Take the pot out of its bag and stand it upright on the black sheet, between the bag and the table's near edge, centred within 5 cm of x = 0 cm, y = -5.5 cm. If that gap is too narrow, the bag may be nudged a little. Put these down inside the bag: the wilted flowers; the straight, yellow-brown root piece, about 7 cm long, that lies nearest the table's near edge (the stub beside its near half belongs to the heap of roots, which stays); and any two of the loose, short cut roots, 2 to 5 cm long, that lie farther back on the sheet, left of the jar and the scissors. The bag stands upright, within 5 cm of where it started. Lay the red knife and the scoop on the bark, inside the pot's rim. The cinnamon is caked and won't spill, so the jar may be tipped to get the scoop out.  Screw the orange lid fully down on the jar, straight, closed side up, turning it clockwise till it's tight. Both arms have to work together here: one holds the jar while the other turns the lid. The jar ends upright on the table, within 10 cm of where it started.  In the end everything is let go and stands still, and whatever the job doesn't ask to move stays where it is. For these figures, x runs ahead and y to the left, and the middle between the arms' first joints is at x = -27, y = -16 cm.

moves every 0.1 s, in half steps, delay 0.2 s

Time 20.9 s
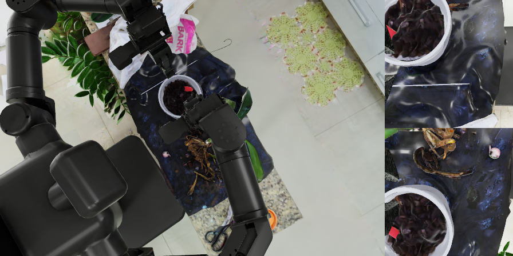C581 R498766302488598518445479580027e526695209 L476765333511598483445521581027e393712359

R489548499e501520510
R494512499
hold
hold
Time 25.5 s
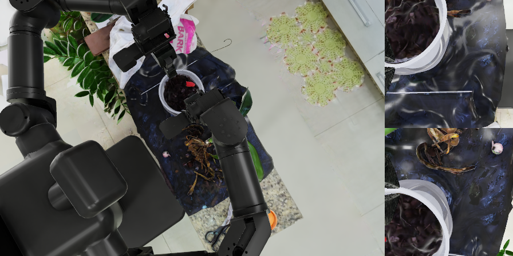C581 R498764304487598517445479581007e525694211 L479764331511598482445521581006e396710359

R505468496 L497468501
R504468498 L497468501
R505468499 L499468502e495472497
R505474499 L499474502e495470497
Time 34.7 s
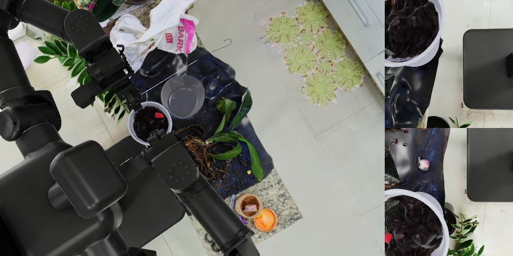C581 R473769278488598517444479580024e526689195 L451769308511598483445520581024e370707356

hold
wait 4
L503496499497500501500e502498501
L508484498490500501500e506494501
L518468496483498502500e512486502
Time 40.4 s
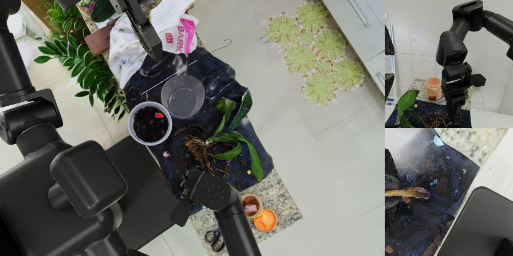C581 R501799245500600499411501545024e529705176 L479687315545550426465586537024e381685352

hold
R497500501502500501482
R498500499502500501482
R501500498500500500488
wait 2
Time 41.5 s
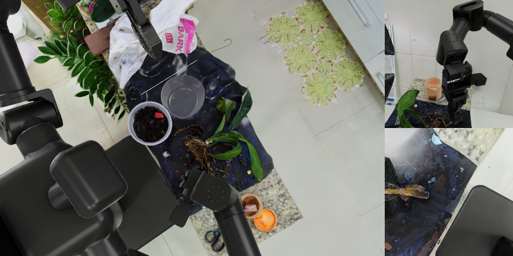C581 R500797244499600499410499544008e528703176 L479687315545550426465586537024e381685352

R509376508505500496500e480440482
R505414507505500496500e485458487
R506460506e492480493
R503490502
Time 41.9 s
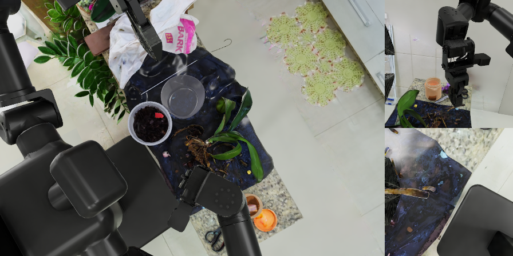C581 R500775245498600499411499545008e526693173 L479687315545550426465586537024e381685352

hold
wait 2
R506498510501500498500e502498508
R520498537502498492500e507498532
R535496575505498487500e514498565
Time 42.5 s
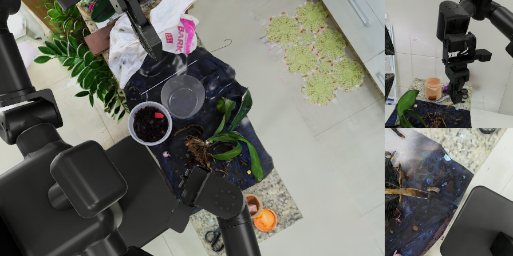C581 R500772245500600500411500545008e525691174 L479687315545550426465586537024e381685352

R537496613508496486500e515504596
R530496646511496485500e511512622
R511498670513494489500e504524638
R483498684517494494500e493536646
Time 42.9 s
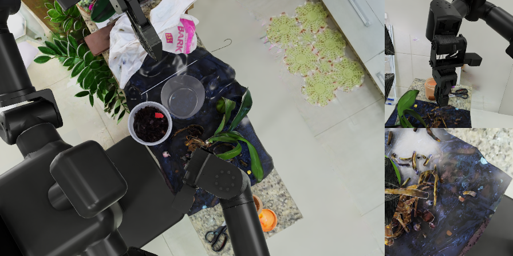C581 R508770263509599505410506544008e527692187 L479687315545550426465586537024e381685352

R457500685519494499500e481546643
R435500675518496505500e470552637
R423502656516498509500e460552622
R421504627512498511500e459548601
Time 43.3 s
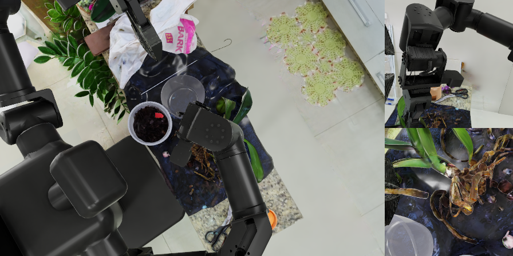C581 R506769299514597518410505542008e525698213 L479687315545550426465586537024e381685352

R431504592507500511500e465540574
R454504552505500507500e476526542
R476504521e491512516
R494502506
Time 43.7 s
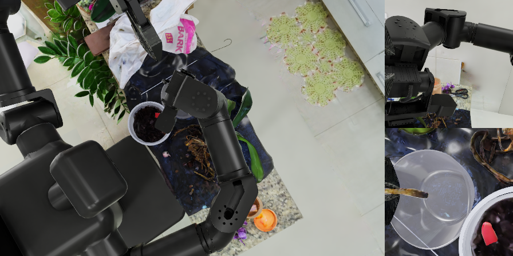C581 R493769322508596526410496542008e518706231 L479687315545550426465586537024e381685352

hold
hold
hold
hold
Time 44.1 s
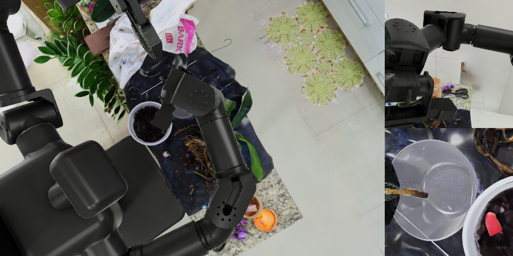C581 R492769324507596526410495542008e518708233 L479687315545550426465586537024e381685352

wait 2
R500534500e503512499
R499606497500502500500e505538496
R495664485e507560492
R491646476e504554493
R493572480e502526497
R499516493
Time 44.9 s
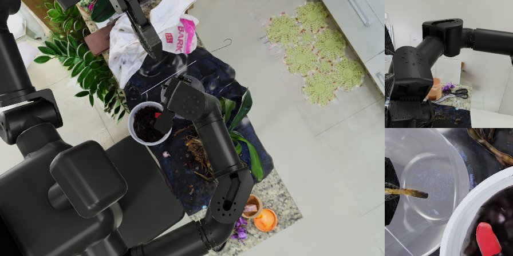C581 R491790324508596528410495543007e518714233 L479687315545550426465586537024e381685352

hold
hold
hold
R503498499500500500518
R503498499500500500518
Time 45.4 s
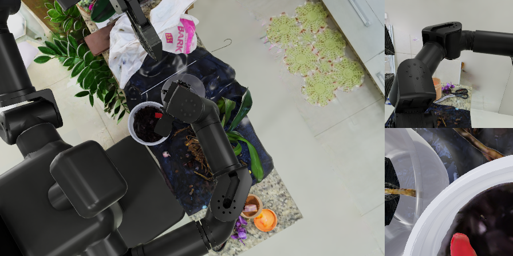C581 R490795322507596526410495543007e518717232 L479687315545550426465586537024e381685352

R501500498500500500514
R500500500500500500505
hold
hold
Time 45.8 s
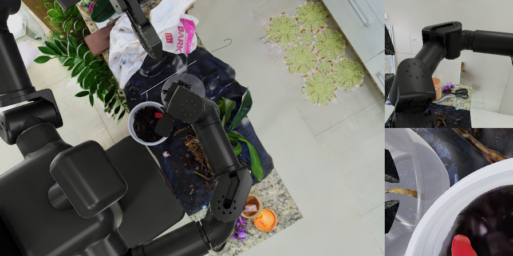C581 R491795322507596526410495543024e518716232 L479687315545550426465586537024e381685352

hold
R502472501e500486500
R503406502e500458500
R504352505e499434497
R504366509e498440496
R505434507e498470499
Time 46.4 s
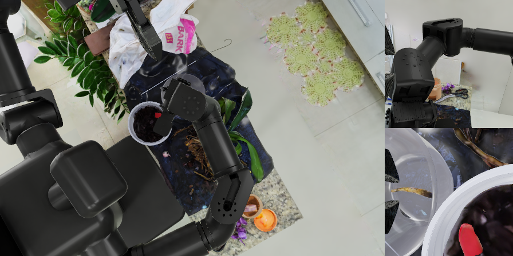C581 R490784321506597525410495543024e518712232 L479687315545550426465586537024e381685352

R505484503
hold
hold
hold
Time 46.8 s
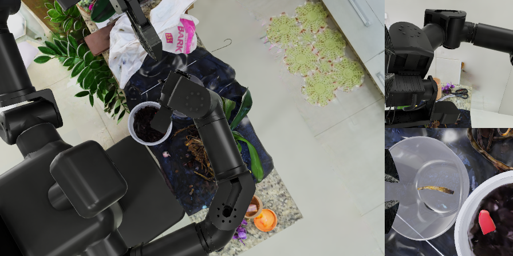C581 R490772322507596527410495543024e518706232 L479687315545550426465586537024e381685352

R501498498e501500498
R501496498501504503500e504498493
R501490498501510510500e508494486
R501486498504516514500e512490479
R505480496504522516500e516488472
R506476494505526519500e518486464
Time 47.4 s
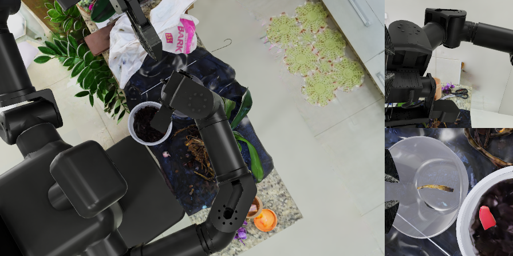C581 R490770322504596527412491547024e519705230 L479687315545550426465586537024e381685352

R513472494506532522500e518484460
R517470491505536524500e520482454
R525468489506540526500e520480449
R530466487506544526500e519480442
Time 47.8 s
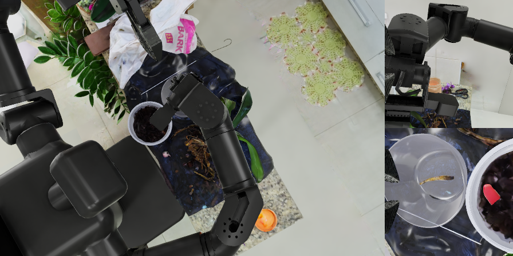C581 R491765322495595530427476564024e523702223 L479687315545550426465586537024e381685352

R542466483506548526500e518480439
R545468477505552528500e516480435
R556472470503556527500e514480432
R560476463501556526500e510482430
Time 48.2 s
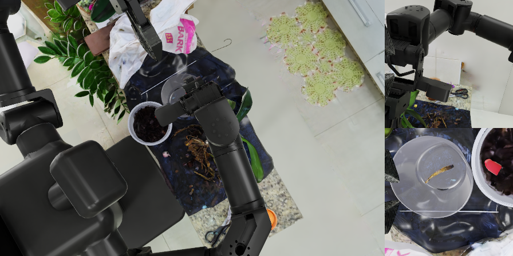C581 R498759319487592537459461582024e526699212 L479687315545550426465586537024e381685352

R564482452500556525500e507484428
R568490442498558524500e503486426
R567500430494560522500e501488425
R564508419491558520500e498490427
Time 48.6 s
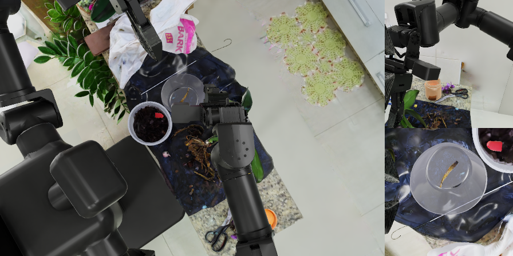C581 R510755311486589543505457590024e528695197 L479687315545550426465586537024e381685352

R559516409489556519500e495492428
R554522402488556516500e491496426
R545526392487552515500e489498430
R532530387485548514500e487500433
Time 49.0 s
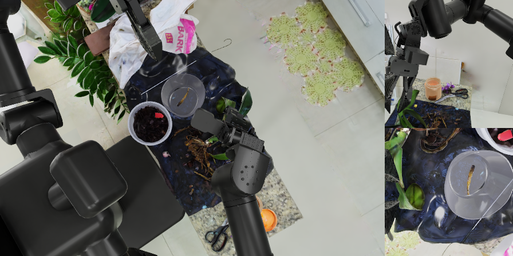C581 R522757294490590542549468581024e528694183 L479687315545550426465586537024e381685352

R524532385483546513500e485502437
R511532387482540511500e486504444
R506530393482536511500e486506448
R497528400483530509500e485506454
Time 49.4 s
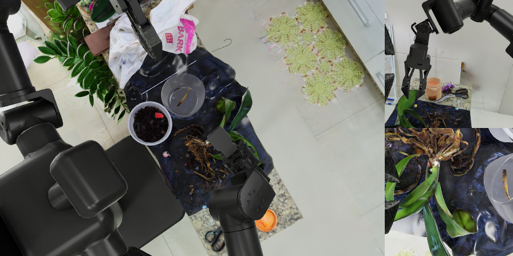C581 R529764271494594533577483562024e525694170 L479687315545550426465586537024e381685352

R494524409484526507500e486506460
R490520421485522505500e488506468
R490516437488516505500e490506473
R489510455491510504500e492504482
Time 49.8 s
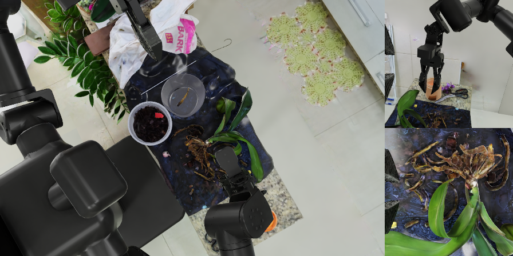C581 R528770251494597522589496545024e522695162 L479687315545550426465586537024e381685352

R495506472496506502500e495502488
R499502490e497502494
hold
hold
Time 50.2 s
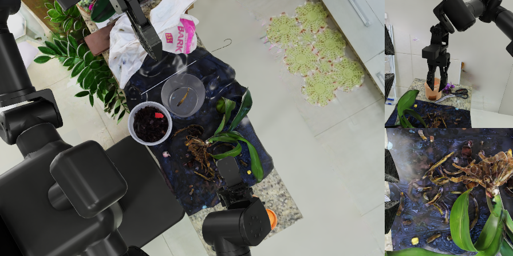C581 R526772243493598518592500539024e521696158 L479687315545550426465586537024e381685352

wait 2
R499516502e505504507
R499556511e512514519
R492604518497498501500e521526532
R484630516495496504500e524536539
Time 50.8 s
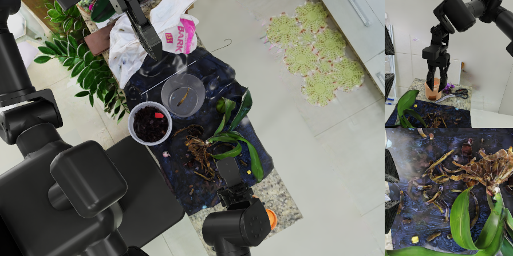C581 R527774244494598519592498538024e522697159 L479687315545550426465586537024e381685352

R473624510495498504500e521538535
R478588502e514528524
R485540498e506514510
R497510498
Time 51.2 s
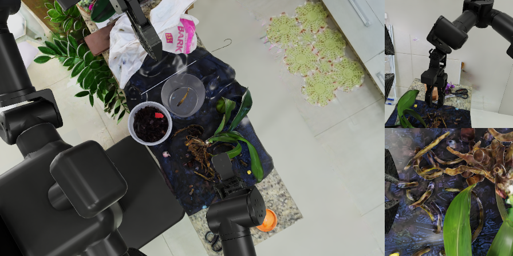C581 R525796247494598518592499539024e525702164 L479687315545550426465586537024e381685352

hold
hold
hold
R502500501500498500482
R500500500500500500482
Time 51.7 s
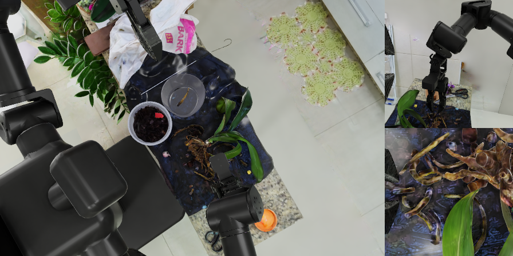C581 R524799247493598517592500539024e526704165 L479687315545550426465586537024e381685352

R499500502500500500488
hold
hold
hold
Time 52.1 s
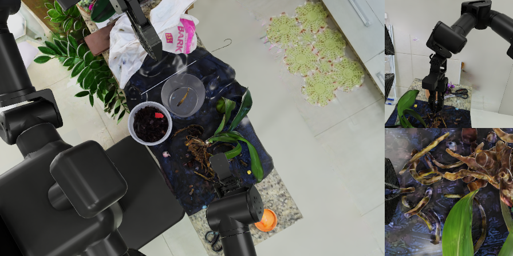C581 R524799247493598517592500540006e526704165 L479687315545550426465586537024e381685352

hold
R503466502500500500506e498492496
R506390506e492470491
R507326508e486452485
R504346509506500497500e486458485
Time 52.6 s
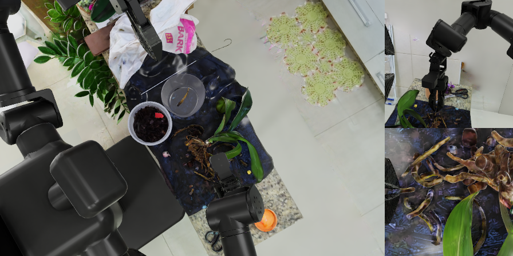C581 R523794246491598515592502540006e525703165 L479687315545550426465586537024e381685352

R505424507506500497500e492480491
R503480502
hold
hold
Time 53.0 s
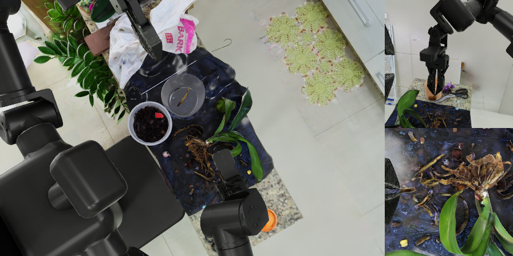C581 R524772247492598518592501540006e524696164 L479687315545550426465586537024e381685352

hold
R502496508501496498500e501498505
R505494535503490495500e508494523
R506490575508478491500e514490547
R501486607510466487500e519488571
R489486629511458485500e519488592
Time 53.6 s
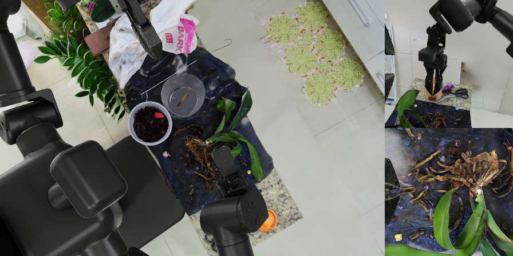C581 R525770253494598520589497545006e524696167 L479687315545550426465586537024e381685352

R472488645509448484500e517490608
R453492651506440481500e510494621
R434498649505436480500e501498627
R416504639500434479500e491504629
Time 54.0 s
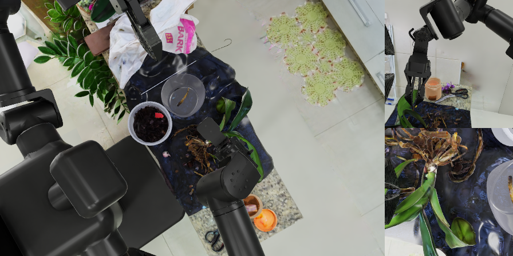C581 R523766280498596526569482570006e527694185 L479687315545550426465586537024e381685352

R409510623498434476500e483508626
R403516606497438477500e476512615
R408518586496444479500e472514602
R420516567497454480500e471514583
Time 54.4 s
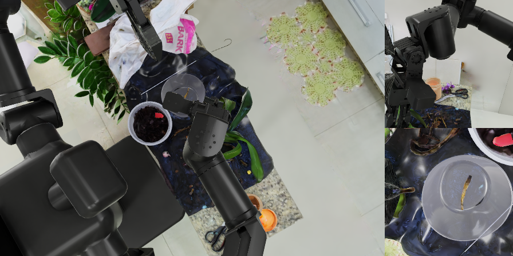C581 R508766307503596527525473593006e526694209 L479687315545550426465586537024e381685352

R437514547497466485500e476512562
R460512526496480491500e483508538
R482506511499492497500e493504517
R494502503
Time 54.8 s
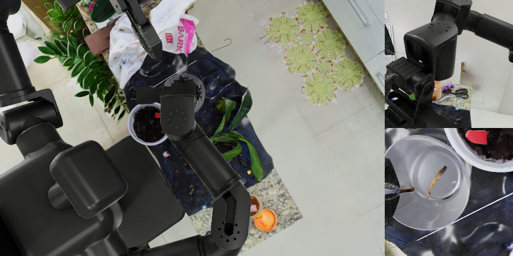C581 R494769319507596527493474596006e521696223 L479687315545550426465586537024e381685352

hold
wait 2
R503556506e501528510
R506658513e501580526
R497690501e497598530
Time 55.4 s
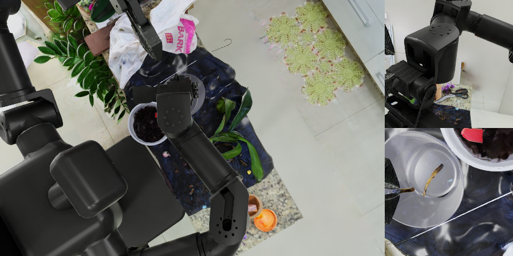C581 R493770321508596528491473596006e520698226 L479687315545550426465586537024e381685352

R489616487492500502500e496560519
R491532495
hold
hold
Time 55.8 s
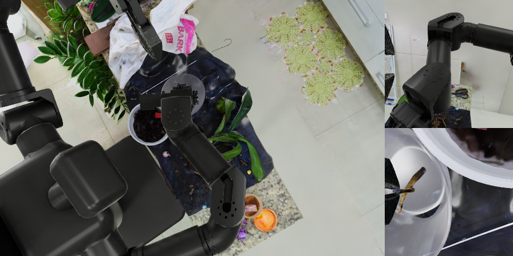C581 R493795322508596527491474596006e520710229 L479687315545550426465586537024e381685352

hold
R500500500500500500516
R500500500500502500516
R500500500500502500513
R497498501499500502505
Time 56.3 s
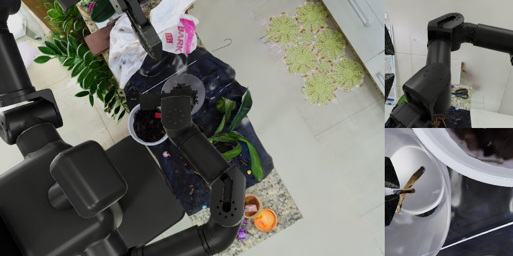C581 R493795322508596527491474596013e520710229 L479687315545550426465586537024e381685352

hold
hold
hold
hold
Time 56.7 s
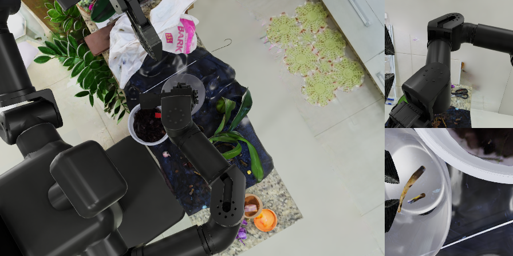C581 R493795322507596526491474596021e520709229 L479687315545550426465586537024e381685352

R502452504e501476494
R502360504e503432483
R505328507e501418478
R506394510506498497500e500450484
R503470502
R502498497
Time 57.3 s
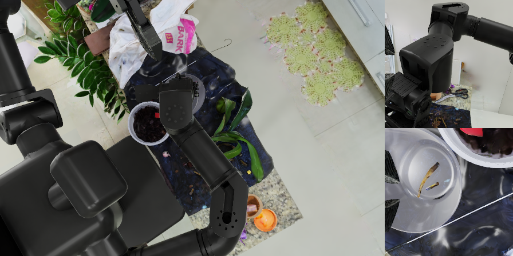C581 R493773322507596526492475596021e520700227 L479687315545550426465586537024e381685352

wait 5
R509502492e504498493
R530506467492498498500e512492475
R564508433484498496500e520486454
R590508399476496493500e526480430
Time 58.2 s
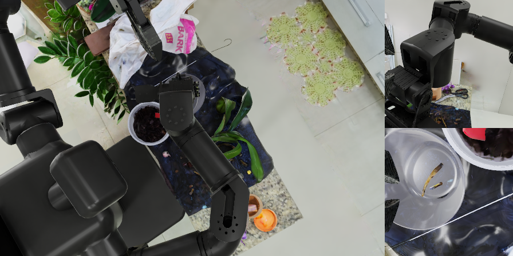C581 R494772320507597525490476597021e521698224 L479687315545550426465586537024e381685352

R606506370472496493500e528476410
R611500349470496497500e525476395
R605496332469496498500e520478385
R594492326469496501500e512484382
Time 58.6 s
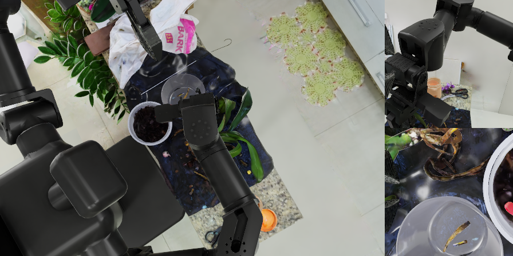C581 R511774297510599507484495599021e525695211 L479687315545550426465586537024e381685352

R576490329472496505500e504490385
R560488346476496505500e498496395
R540490369481496505500e493500411
R526492402488496505500e491502431
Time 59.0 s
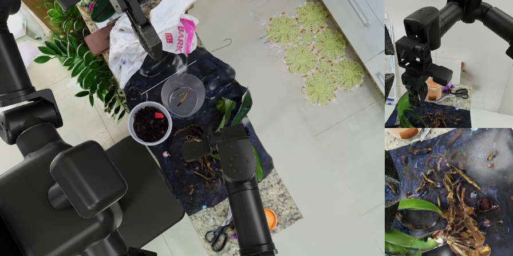C581 R528773262508598485479517596021e527692189 L479687315545550426465586537024e381685352

R515494442494498503500e492502457
R507498476e496500482
R502500497
hold
